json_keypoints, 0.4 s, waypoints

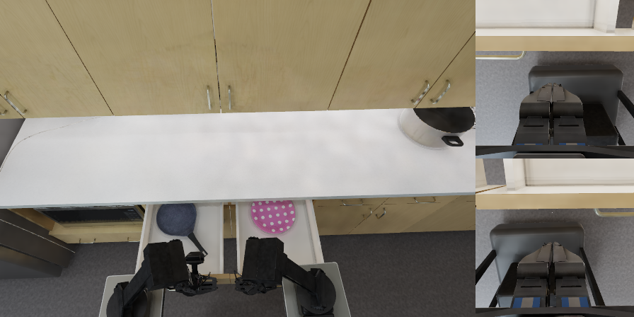R 57 -116 3, 13 -1 -99, -2 -100 0, 0. L 69 104 5, 14 0 -99, -3 -100 -1, 0. Camera -86 -48 1179, 54 -3 -84, -7 -100 -1
{"right": {"points": [40.7, -115.3, 122.1, 57.0, -106.2, 3.1, 56.6, -126.2, 3.2]}, "left": {"points": [52.0, 103.1, 124.1, 68.4, 93.6, 5.2, 69.1, 113.6, 5.4]}}

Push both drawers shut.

{"right": {"points": [51.3, -117.3, 81.8, 62.5, -107.6, -37.7, 62.1, -127.6, -37.7]}, "left": {"points": [52.1, 103.0, 124.1, 68.5, 93.6, 5.2, 69.2, 113.6, 5.4]}}
